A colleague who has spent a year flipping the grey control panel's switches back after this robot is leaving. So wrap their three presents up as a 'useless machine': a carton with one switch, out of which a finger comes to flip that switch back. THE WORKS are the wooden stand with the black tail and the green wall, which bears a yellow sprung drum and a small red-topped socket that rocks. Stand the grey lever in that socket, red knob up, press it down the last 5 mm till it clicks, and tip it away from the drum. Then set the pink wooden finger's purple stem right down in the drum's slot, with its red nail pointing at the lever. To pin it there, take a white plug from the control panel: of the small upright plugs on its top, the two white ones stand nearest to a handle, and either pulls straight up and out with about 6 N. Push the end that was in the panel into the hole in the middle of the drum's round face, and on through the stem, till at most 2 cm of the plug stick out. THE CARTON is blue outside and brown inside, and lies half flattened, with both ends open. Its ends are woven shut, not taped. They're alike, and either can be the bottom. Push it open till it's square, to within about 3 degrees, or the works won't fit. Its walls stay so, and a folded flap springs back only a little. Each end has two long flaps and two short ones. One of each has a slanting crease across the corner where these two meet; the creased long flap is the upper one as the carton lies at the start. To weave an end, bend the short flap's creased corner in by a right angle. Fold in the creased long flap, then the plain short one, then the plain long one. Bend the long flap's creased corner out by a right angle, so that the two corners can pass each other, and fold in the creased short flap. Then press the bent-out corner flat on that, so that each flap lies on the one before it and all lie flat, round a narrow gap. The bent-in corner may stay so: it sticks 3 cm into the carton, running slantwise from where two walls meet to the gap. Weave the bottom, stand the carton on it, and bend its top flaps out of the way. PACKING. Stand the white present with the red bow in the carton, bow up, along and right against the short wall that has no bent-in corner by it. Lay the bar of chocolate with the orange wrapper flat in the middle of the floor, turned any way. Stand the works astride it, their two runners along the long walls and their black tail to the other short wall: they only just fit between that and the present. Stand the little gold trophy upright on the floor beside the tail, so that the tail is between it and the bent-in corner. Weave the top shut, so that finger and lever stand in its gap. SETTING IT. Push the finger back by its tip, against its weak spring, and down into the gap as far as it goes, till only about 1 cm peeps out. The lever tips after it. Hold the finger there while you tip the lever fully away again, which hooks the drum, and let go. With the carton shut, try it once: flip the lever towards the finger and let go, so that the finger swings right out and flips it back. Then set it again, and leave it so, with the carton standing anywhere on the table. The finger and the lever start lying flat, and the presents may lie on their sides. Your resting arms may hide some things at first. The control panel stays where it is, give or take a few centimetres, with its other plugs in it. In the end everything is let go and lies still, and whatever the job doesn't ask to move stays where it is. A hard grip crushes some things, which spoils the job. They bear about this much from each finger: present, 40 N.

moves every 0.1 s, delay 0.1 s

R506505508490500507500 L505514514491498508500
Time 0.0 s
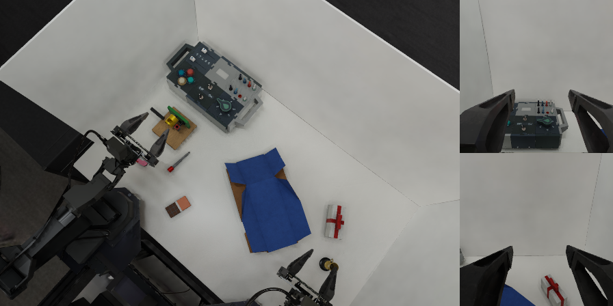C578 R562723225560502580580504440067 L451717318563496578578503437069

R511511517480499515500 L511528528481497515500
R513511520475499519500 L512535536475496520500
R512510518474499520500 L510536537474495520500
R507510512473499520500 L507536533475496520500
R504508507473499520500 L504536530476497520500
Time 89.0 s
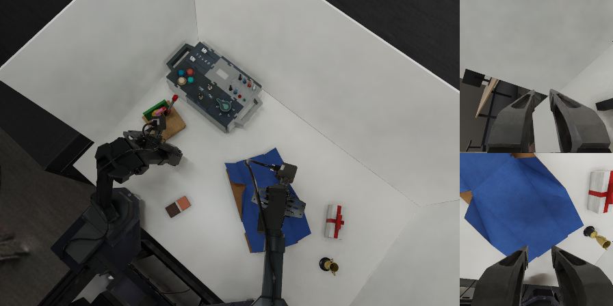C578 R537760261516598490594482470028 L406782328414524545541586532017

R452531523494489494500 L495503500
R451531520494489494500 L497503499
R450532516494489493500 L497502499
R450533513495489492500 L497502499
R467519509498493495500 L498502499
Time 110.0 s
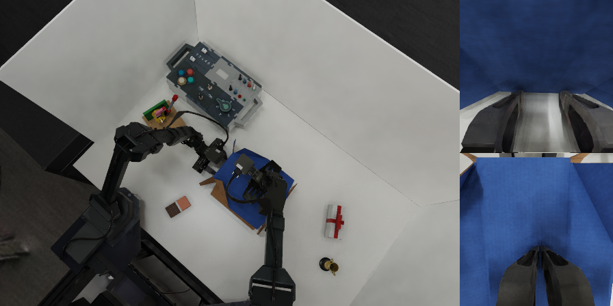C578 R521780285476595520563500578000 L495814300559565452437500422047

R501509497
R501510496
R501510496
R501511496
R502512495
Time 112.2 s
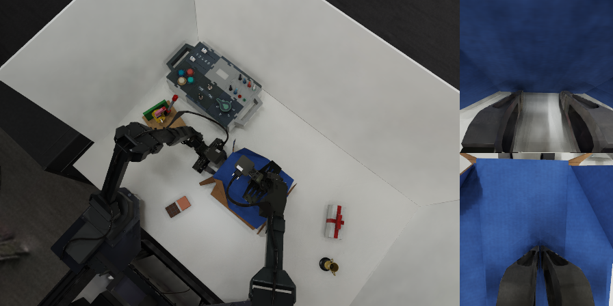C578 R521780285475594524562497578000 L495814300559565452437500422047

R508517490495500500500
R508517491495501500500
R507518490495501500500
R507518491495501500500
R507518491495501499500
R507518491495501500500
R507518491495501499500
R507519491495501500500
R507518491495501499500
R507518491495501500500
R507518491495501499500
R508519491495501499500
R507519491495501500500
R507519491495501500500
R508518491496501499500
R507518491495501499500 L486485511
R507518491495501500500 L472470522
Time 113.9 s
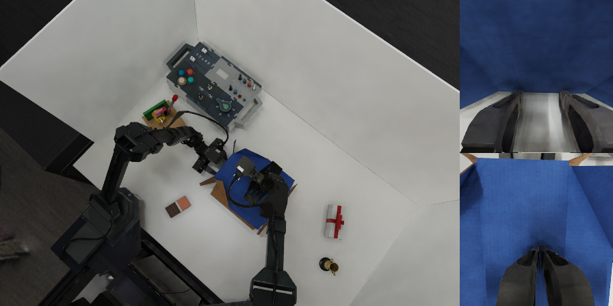C578 R522780285475594524562497579000 L495814300558565452437499422047

R507519491495501500500 L464457534
R507518491495501499500 L463451538
R507518491495501499500 L468451530503503497500
R507518491495501499500 L472451522504506498500
R507519491495501499500 L486451502508515497500
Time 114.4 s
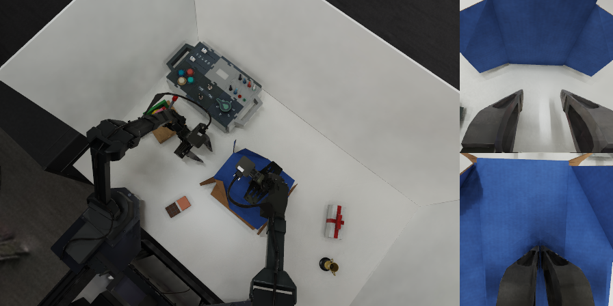C578 R522780285475594524562497579000 L479799311557566451436498423047

R507519491495501499500 L497452485512523497500
R507519491495501499500 L503455474515528497500
R507518491495501500500 L504459468517530498500
R507518491495501500500 L501464468518530498500
R507518491495501499500 L497468469518530499500
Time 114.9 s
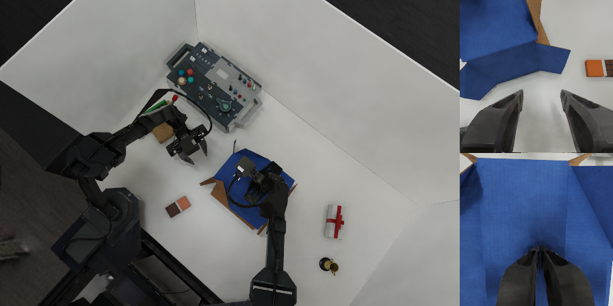C578 R522780285475594524562497579000 L475782303539574446413510451047

R507518491495501499500 L493475471518529500500
R507519491495501499500 L491479473518528501500
R507518491495501500500 L490483477519528501500
R507518491495501500500 L490486480520528501500
R507518491495501499500 L492491485520528501488
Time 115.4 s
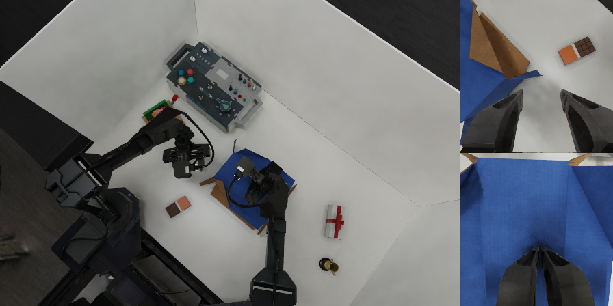C578 R522780285475594524562497579000 L470774291514589457401514496047

R507518491495501499500 L493494488521527501488
R507519491495501500500 L495497492521527500479
R507518491495501500500 L497498494521527499485
R507519491495501499500 L501502496520527498491
R506519491495501499500 L504503498520527497500
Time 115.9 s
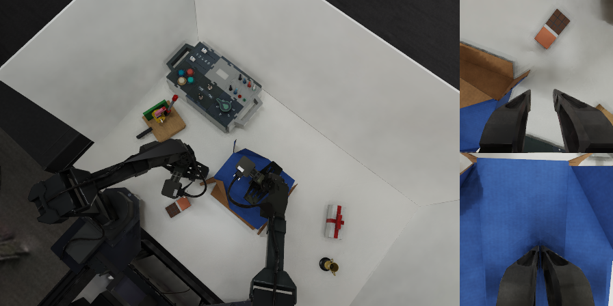C578 R522780285475594524562497579000 L466773287500599484408506539027

R507519491495501499500 L509505499520527496500
R507519490495501499500 L511506498519528495500
R507519491495501500500 L515508495518529495500
R507518491495501500500 L518509494517529494500
R507518491495501500500 L521511490515530494500
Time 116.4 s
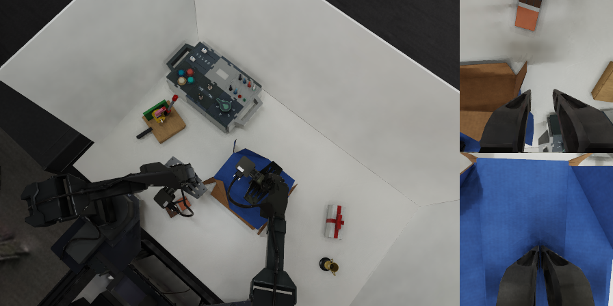C578 R522780285475594524562497579000 L468776286504599513432493573027

R506518491495501500500 L521512488514530494500
R506518491495501500500 L515508491509520496500
R507519491495501499500 L509503495504510498500
R507519491495501499500 L505501498501504499500
R506519491495501500500 L503501499
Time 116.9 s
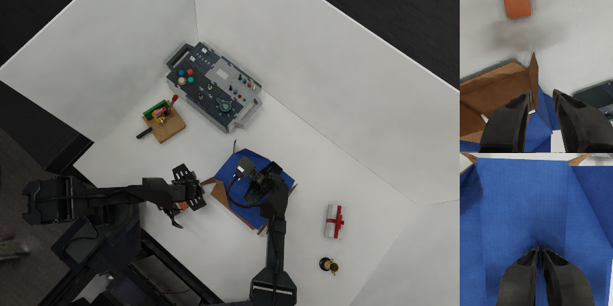C578 R522780285475594524562497579000 L474779282516596524455485588027

R506519491495501500500 L504500499
R506519491495501499500 L503500499
R506519491495501499500 L503500499
R506519491495501499500 L503500499
R506519490495501500500 L503499499
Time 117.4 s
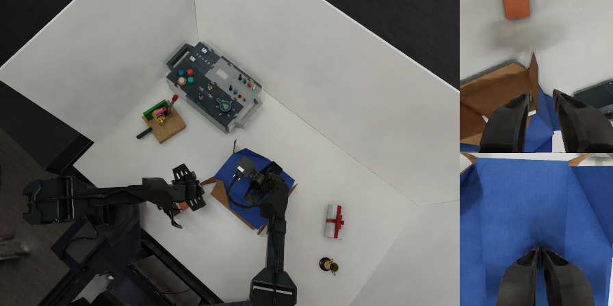C578 R522780285475594524562496579000 L474780282516596524457485589027

R506518490495501500500 L503499499
R506518491495501499500 L503499499
R507518491495501499500 L502499499
R506518491495501499500
R506518491495501499500
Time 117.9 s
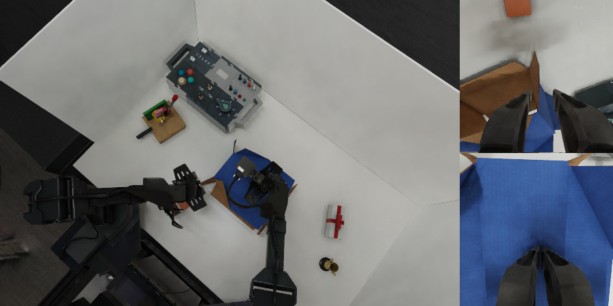C578 R522780285475594524562496578000 L474780282516596524457485589027

R506517491495501499500
R506518491495501500500
R506518491495501500500 L503511503501498501500
R506518491495501500500 L507521506502496502500
R506518491495501500500 L508527508501497502500
R506518491495501500500 L507527508
R506518491495501500500 L503517506
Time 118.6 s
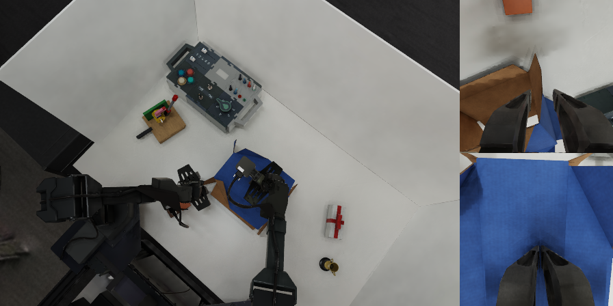C578 R522780285475594524562496579000 L477787283514596525456483588027

R506519491495501500500 L500508505
R506519491495501500500 L498502504501498500473
R506519491494501500500 L498501503501498500473
R506518491495501499500 L497501502500499500486
R507518491495501499500 L497501502
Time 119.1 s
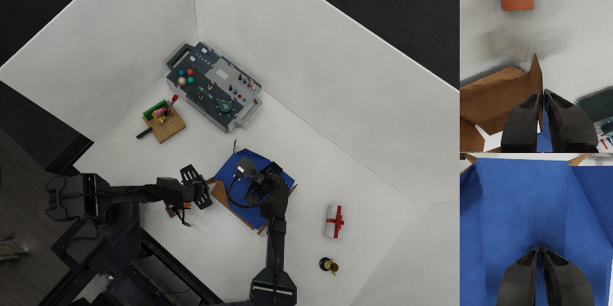C578 R522780285475594524562496579000 L478790284514596526455483588003

R506519491495501500500 L497501502
R506518492495501500500 L497501502
R507518492495501499500 L498501502512493504498
R507518491495501499500 L497502502524486507498
R506518491495501499500 L499503501532484509498
